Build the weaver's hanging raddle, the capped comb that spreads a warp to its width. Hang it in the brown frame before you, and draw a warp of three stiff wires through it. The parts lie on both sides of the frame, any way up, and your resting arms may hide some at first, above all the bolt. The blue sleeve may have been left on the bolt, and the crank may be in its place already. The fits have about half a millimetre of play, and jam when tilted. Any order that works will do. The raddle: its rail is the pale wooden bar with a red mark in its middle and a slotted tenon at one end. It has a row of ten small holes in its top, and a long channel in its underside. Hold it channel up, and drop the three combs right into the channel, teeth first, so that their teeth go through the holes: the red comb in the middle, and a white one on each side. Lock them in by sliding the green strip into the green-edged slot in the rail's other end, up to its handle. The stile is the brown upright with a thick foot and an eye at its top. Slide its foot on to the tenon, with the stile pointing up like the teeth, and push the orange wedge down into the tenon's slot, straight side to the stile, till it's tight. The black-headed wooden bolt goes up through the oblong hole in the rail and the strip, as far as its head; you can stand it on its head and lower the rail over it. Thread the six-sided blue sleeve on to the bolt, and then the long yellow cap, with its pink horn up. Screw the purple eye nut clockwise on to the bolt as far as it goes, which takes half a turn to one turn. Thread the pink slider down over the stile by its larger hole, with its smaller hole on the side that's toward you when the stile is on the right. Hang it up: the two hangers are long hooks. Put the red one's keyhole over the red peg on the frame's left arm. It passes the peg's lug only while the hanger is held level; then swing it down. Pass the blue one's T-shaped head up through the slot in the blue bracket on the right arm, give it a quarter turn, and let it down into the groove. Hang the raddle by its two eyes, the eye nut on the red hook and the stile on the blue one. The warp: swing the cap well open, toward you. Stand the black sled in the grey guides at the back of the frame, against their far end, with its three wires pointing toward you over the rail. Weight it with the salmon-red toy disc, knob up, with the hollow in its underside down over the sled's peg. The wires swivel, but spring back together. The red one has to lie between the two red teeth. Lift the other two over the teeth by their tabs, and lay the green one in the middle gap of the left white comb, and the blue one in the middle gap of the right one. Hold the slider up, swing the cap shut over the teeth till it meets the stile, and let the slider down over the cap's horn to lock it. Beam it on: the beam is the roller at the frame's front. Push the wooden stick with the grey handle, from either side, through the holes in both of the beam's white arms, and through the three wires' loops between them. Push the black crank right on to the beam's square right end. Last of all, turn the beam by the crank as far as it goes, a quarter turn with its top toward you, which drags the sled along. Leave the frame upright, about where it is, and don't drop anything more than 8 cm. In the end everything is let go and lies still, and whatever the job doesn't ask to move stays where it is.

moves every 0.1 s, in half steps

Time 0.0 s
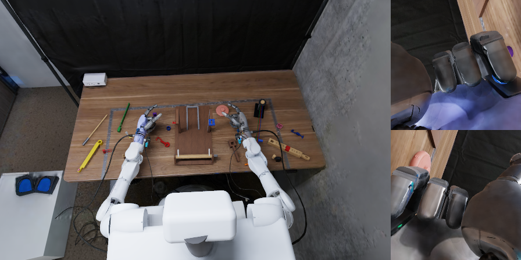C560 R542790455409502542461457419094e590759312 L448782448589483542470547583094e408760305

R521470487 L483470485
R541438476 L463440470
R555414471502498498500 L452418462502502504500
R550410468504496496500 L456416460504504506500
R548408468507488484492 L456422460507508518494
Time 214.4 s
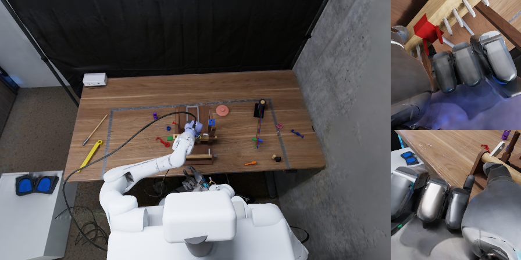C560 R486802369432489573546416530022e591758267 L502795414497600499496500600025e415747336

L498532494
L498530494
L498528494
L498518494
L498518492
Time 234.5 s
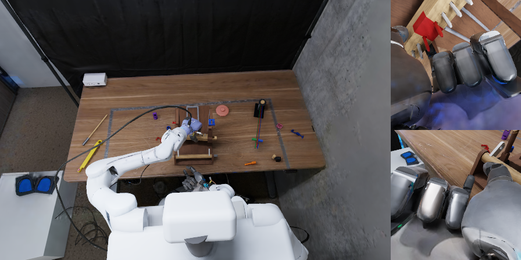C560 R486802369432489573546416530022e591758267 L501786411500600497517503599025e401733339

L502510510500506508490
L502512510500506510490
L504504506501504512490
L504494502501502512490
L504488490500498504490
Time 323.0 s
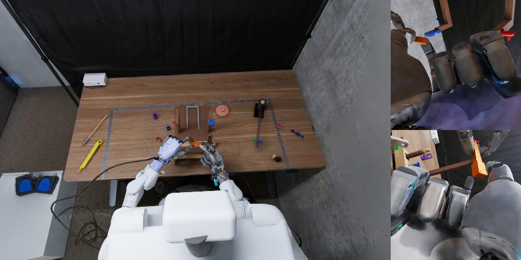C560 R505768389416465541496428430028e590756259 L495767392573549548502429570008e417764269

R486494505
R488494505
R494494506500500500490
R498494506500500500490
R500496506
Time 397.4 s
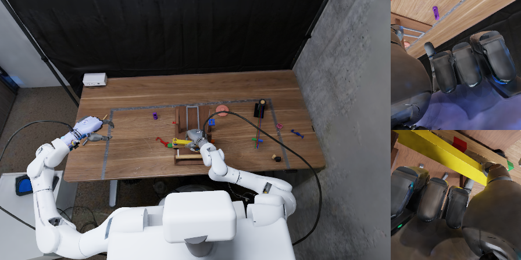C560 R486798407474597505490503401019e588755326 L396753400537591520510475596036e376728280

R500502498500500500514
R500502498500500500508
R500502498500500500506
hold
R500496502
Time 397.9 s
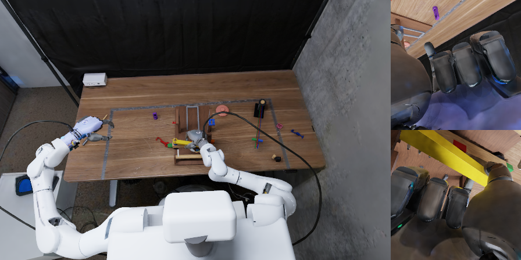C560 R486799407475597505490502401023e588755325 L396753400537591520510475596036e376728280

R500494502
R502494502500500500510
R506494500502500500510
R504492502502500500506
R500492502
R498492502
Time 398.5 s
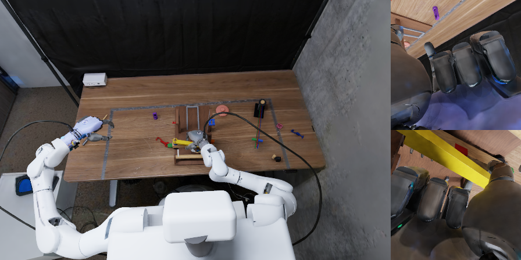C560 R487799406475597504490502401032e588755325 L396753400537591520510475596036e376728280

R498490504
R498490504
R498490504
R498490504
R498490504
R498494504
R500496502
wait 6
R502478500
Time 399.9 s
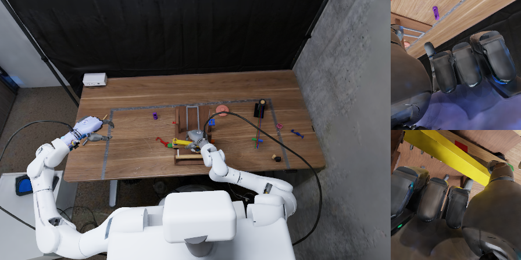C560 R487798407475597505490502401032e589754326 L396753400537591520510475596036e376728280

R506456498
R514434495504492494500
R521426489508484490500
R531422487513476485500e553452515
R535422482515472479500
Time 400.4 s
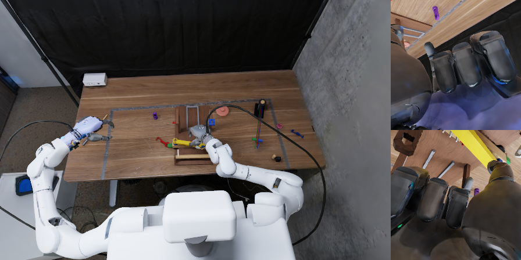C560 R493782404484598508503508400032e598745330 L396753400537591520510475596036e376728280

R545420486517474477500
R547420486519474477500
R555424489517476473506
R559428487515478471505
R566430493516482469505
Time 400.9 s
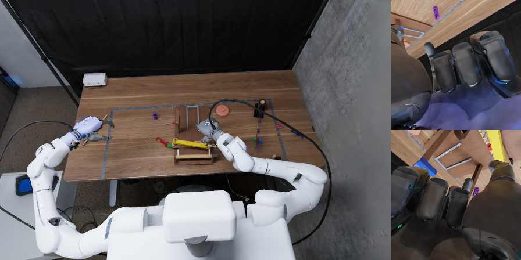C560 R508764401505598521527518406037e613726330 L396753400537591520510475596036e376728280

R572436494514486467500
R570448497512488469500
R564458499509490472500
R558468501507494476500
R560474505505496476505e519460473
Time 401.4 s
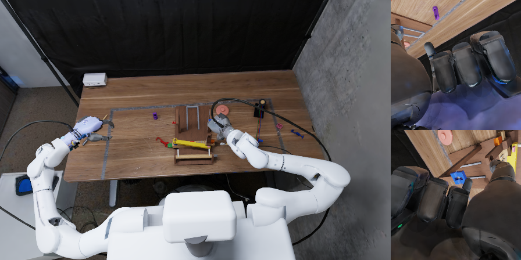C560 R524754400526592529539518410038e622709325 L396753400537591520510475596036e376728280

R566480505505496474505e518462467
R570484507505496474500
R570492509503498476500
R570496511503498478500
R571498513501498476500
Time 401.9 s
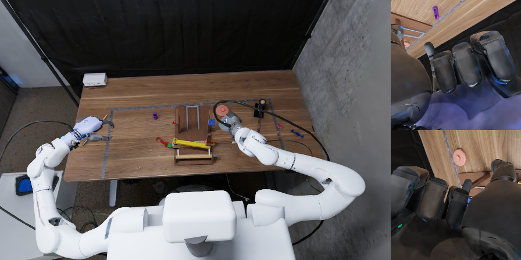C560 R543752402546582534546510412042e626699316 L396753400537591520510475596036e376728280

R550500510501500484500
R551506513501500486500
R563514515501498484500
R573514520501500482500e502524466
R551510513501502488500e501536484
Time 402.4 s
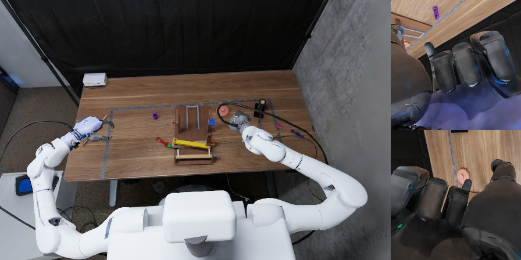C560 R557754405557574535549504413042e626703309 L396753400537591520510475596036e376728280

R547516512499500488506
R557524517499498486506
R569528521499500486500e497556480
R547522514498500492500e495562486
R543524514498498492500
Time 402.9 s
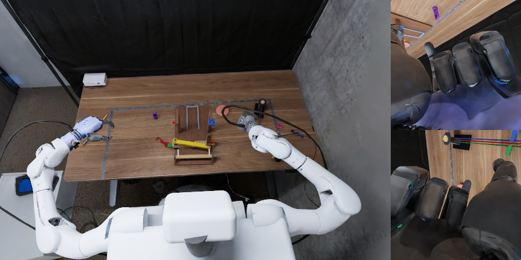C560 R570759409564567536551498414047e626713305 L396753400537591520510475596036e376728280

R553528521500496490500
R563538521501498488500e491546482
R543528512498500492500e488552489
R539530514498498496500
R549536522500496494500
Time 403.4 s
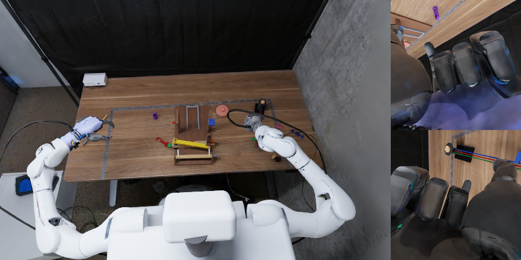C560 R581766414568561540554495416047e624721302 L396753400537591520510475596036e376728280

R561546523498498492500
R541534514e492526492
R539536514500496496500e490530490
R543542520500494496500
R555550521500494494500
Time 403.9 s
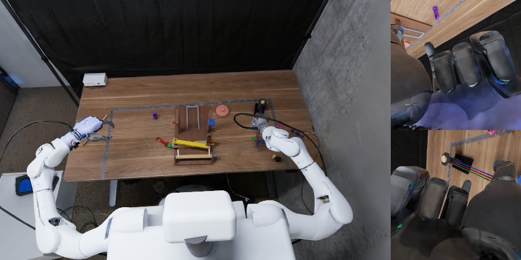C560 R591774419569558543557493418047e624724299 L396753400537591520510475596036e376728280

R539536514
R537542512498496498500
R541546522500494498500
R553558521500494496500e494514496
R535542512e494516496
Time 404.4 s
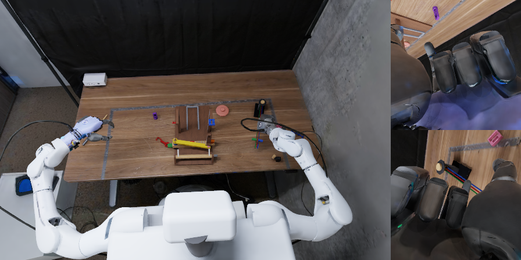C560 R603785425569554548562492422047e623725298 L396753400537591520510475596036e376728280

R531544512500496500500
R537548522502490500500
R549560522502492500500
R535542514
R531544514502494500500
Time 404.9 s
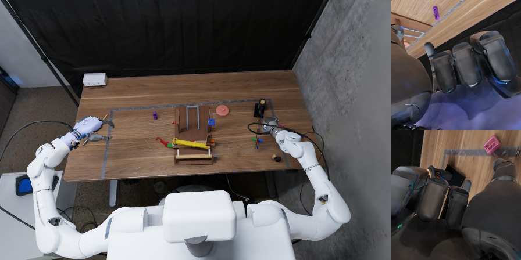C560 R611795430565553555567494426047e622727299 L396753400537591520510475596036e376728280

R535550524504490502500
R547560522502492500500
R533544516502494500500
R523538511502494502500
R519536513502494502500
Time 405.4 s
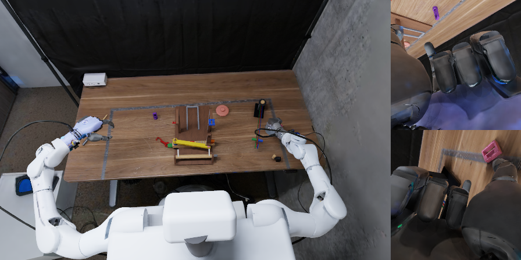C560 R618804435560551561573497431047e621729302 L396753400537591520510475596036e376728280

R521534511502496502500
R516528509
R514524507502498500500
R510520506
R510520502500498502500
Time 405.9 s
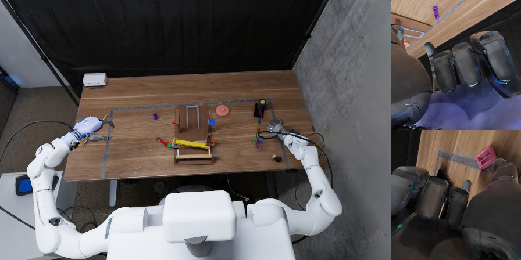C560 R622810438558550564575498434047e619731305 L396753400537591520510475596036e376728280

R508516504
R508516504502498502500
R506516504
R506514500
R502508500
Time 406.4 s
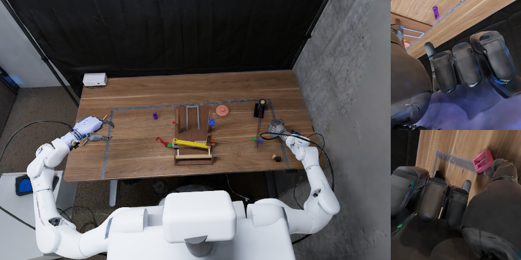C560 R624812439556550566576500435047e618733307 L396753400537591520510475596036e376728280

R498504500
R498506500
R498506498
R498504498
R498504498
R498504498
R498504498
R498504498
R498504500
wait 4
R510508510
R517514521
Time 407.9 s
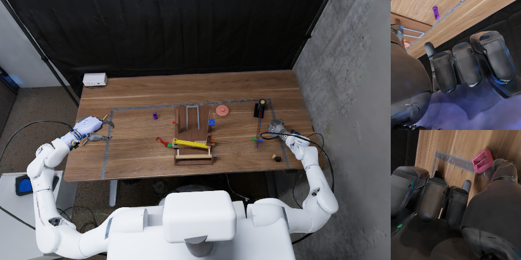C560 R625814440556550566576500435047e618734308 L396753400537591520510475596036e376728280

R515512517
R513508515
R511508515
R511508515
R509508512502500498500
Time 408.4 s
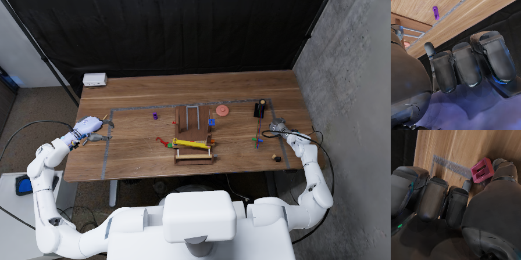C560 R628816444556550566576500435047e615735313 L396753400537591520510475596036e376728280

R510508510
R508508508
R510506508
R504504506500502500489
R500506500500502500489
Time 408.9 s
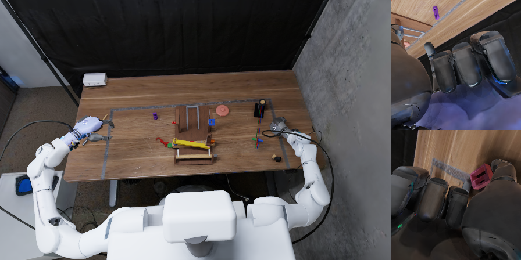C560 R630817446557549566576500434041e614736316 L396753400537591520510475596036e376728280

R496506498
hold
hold
hold
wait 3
R498502498500500500463
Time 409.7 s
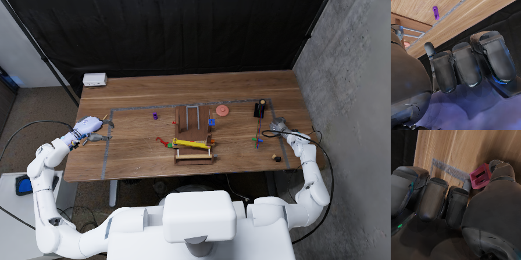C560 R629818446557549566575500434034e614736315 L396753400537591520510475596036e376728280

R498502498500500500463
R500500500500500500473
R502500500500500500473
R502500500500500500473
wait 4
R502484500
R502470500
R504458502
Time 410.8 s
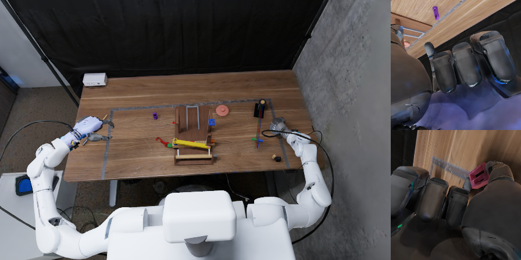C560 R629816445557550565576500434030e615736314 L396753400537591520510475596036e376728280

R504450506
R502466504
R504484504
R504494502
R504494502
R504492502
R504492504
R504492504
R504492504
R504494502
R504492502
R504494502
R504494502
R504494504
R469466484496496502490
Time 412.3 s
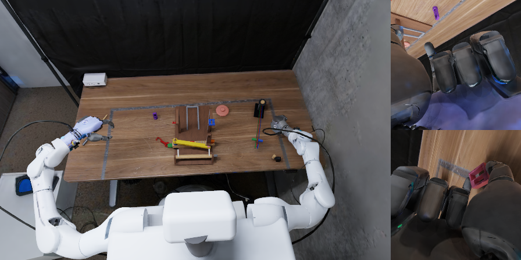C560 R628811444557551565576499435030e617732312 L396753400537591520510475596036e376728280

R436438467490492504490
R416418464490488504490
R414418466492486504490
R412424464492486504490
R412426464492486504490
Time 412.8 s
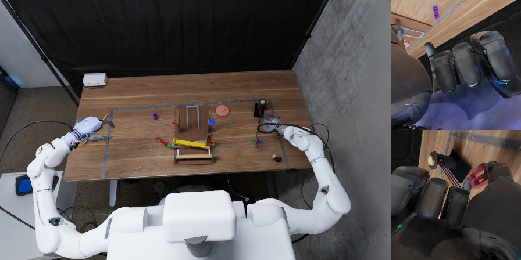C560 R610796435549558564581497441030e623723306 L396753400537591520510475596036e376728280

R423438470494486502490
R435450477494488502490e500502496
R441458477494490502490e496514500
R460466490500494502490
R460462494500492502490
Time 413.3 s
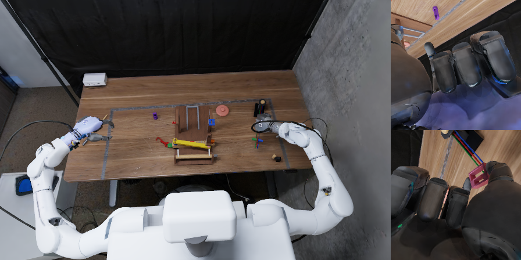C560 R594785429542563565586495449030e624721305 L396753400537591520510475596036e376728280

R449468481496490502490
R437460479498488502490e496510508
R461472488500492502490e494518506
R456472490500492502490
R447468485498490502490
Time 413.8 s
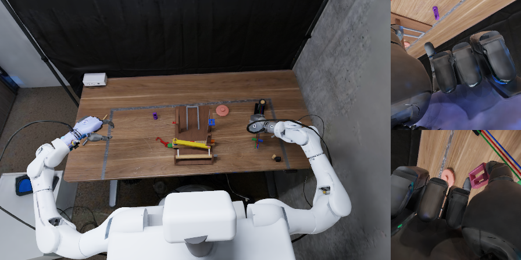C560 R581779423535567566590496457030e623722306 L396753400537591520510475596036e376728280

R431466481498486504490
R459480488500492500490
R457482488500492500490
R443480483500488502490
R429478481502484502490
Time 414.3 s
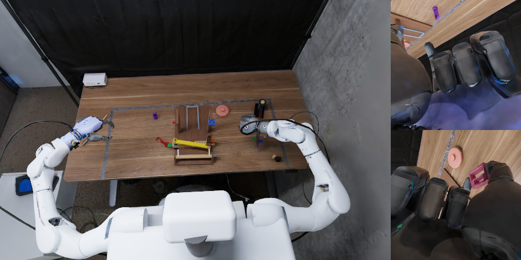C560 R569774419528568567593497465030e623722309 L396753400537591520510475596036e376728280

R455486488502490500490
R453490486502490500490
R441488485502488500490
R423488480502484502490
R451490488502490502490
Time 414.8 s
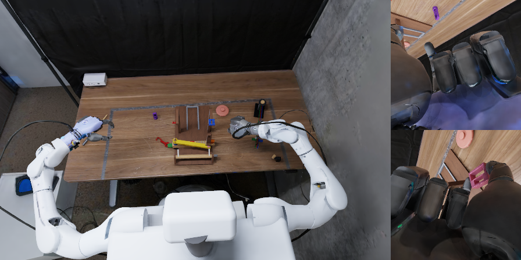C560 R554771416520568571597498475030e622723312 L396753400537591520510475596036e376728280

R450496490504490500490
R440498489508488500490
R423500484508484500490
R450500490506488500490
R450504494508488500490
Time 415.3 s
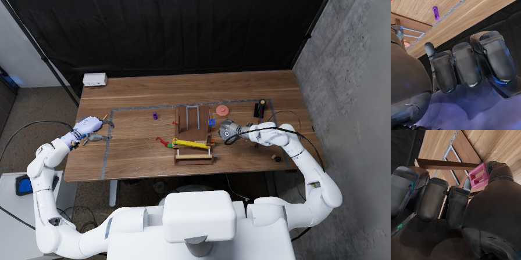C560 R540771412512565575599500485030e620726314 L396753400537591520510475596036e376728280

R440508495512488499490
R427512486512484499490
R446508489510488500490
R458508496510490500490
R464512498510492498490e496506504
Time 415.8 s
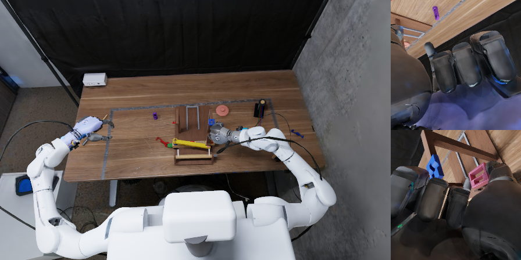C560 R528774412505557582600500494030e617731316 L396753400537591520510475596036e376728280

R464514494508492498490
R472510497508494498490
R478506499506496498490
R480504497504496500490
R484504499504496500490
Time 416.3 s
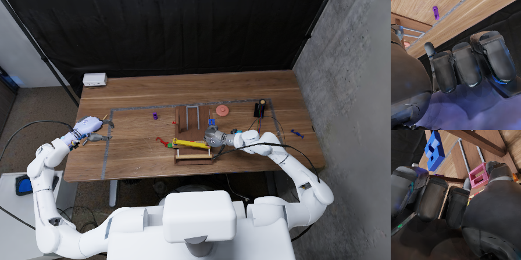C560 R521777411502552586600499499030e616733316 L396753400537591520510475596036e376728280

R484504499506496500490
R482504499506496498490
R482504497
R488500497
R496498500
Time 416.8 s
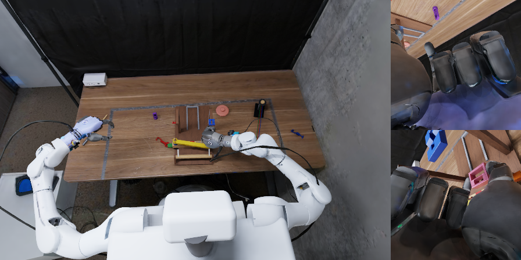C560 R518778411500550587600498501030e615734317 L396753400537591520510475596036e376728280

hold
R500496502
R500496502
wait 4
R500502498504498500490
R500506494508496500490
R502508492
R500504494
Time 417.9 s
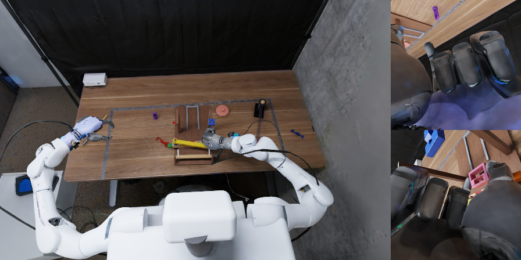C560 R518779410498546589600498503030e616734314 L396753400537591520510475596036e376728280

hold
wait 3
R504504504
R506506506496500500490
R504512504
R500512502
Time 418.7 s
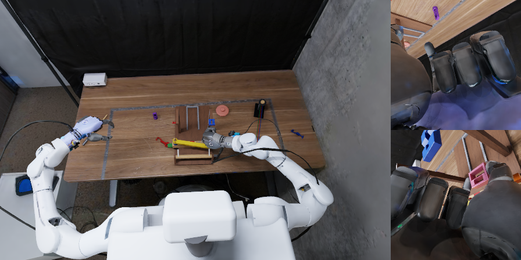C560 R519780411499547588600498503030e616734315 L396753400537591520510475596036e376728280

R496514498
R498514498
R498512498
R498508498
R500506498
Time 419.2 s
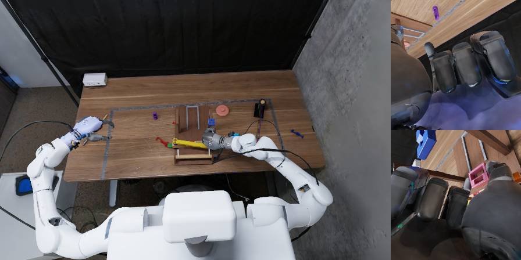C560 R518781411498547588600498503030e615734315 L396753400537591520510475596036e376728280

R500506498
R500506498
R500504498
R500504498
R500506498
R500506498
R500504498
R500504498
R500506498
R500506498
R500494498500500502490
R498484498498500504490
R498486500
R500494502
hold
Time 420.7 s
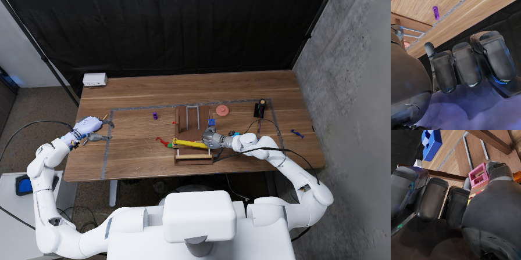C560 R518780411498548588600500503030e616734315 L396753400537591520510475596036e376728280

hold
R498504500
R496506498
R496510498
R498512498
R498514498
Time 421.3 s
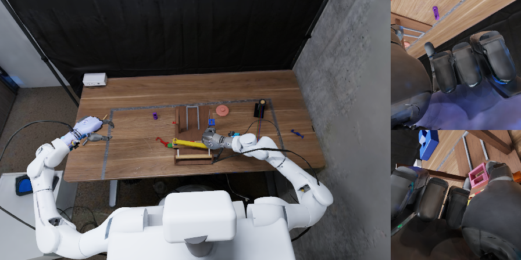C560 R518781411498548588600500503030e615734314 L396753400537591520510475596036e376728280

R498514498
R498510498
R498506498
R498504498
R498504498
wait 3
R500512500
R500524500500498500490
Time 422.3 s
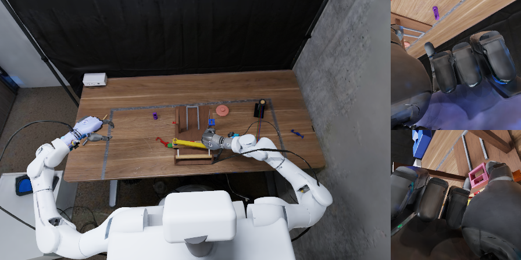C560 R518783411497548588600500503030e615735314 L396753400537591520510475596036e376728280

R500532498
R500532498
R500530498
R500526498
R500518500
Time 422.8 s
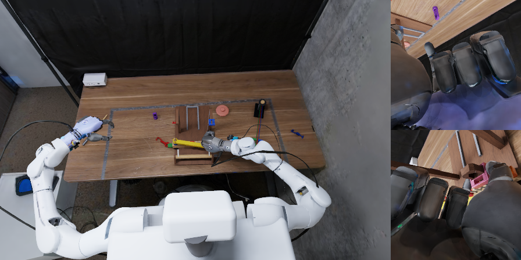C560 R518790411497548588600500504030e614737313 L396753400537591520510475596036e376728280

R500514500
R500514500
R500514498
R500514498
R500514500
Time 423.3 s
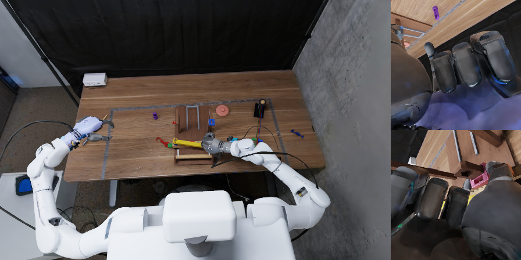C560 R518794411497548588600500504030e614738312 L396753400537591520510475596036e376728280

R500510500
R500504500
hold
hold
R500500500502500500514
R500500500502500500508
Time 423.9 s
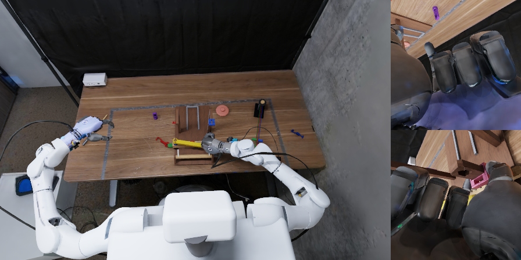C560 R518795411497547588600500504032e614738312 L396753400537591520510475596036e376728280

R500500500500500500506
hold
hold
hold
R500496500500500500511
R502494502500500500511
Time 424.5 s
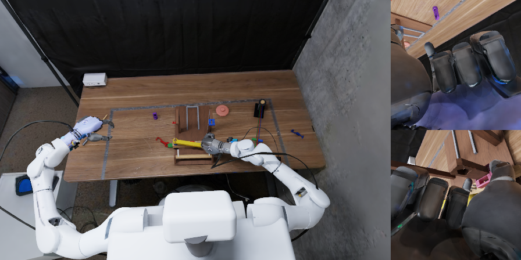C560 R518795411497548588600500504038e614738312 L396753400537591520510475596036e376728280

R502494502500500500505
R502494504
R502494504
R502496502
R500496502
R502496502
R502496502
R500496502
R500496502
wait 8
R501494488 L509518522494492496500
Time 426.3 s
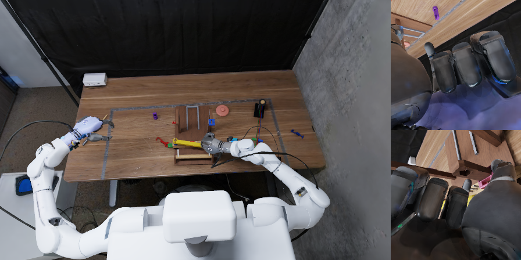C560 R518794411497548588600500504043e614738312 L396753401538591520509475596036e376728281

R501486474 L520536543490486490500
R500486466 L532546548489486487500
R500482466496504504500 L532546550487486487500
R500478466490508508500 L531544554487486489500
R502476468488508507500 L531542554488486489500
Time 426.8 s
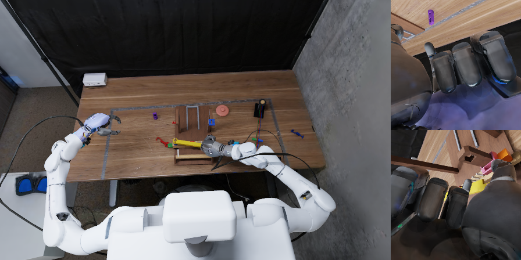C560 R518789403498552585600504500043e617735308 L401764413544588516493485599036e378732286

R505476476486512509500 L531540554488486491500
R505478482483514511500 L531538558486486491500
R505478486483516513500 L531536558488488493500
R505476488485516513500 L533538556490490496495
R507476488485516513500 L533540556490492498495
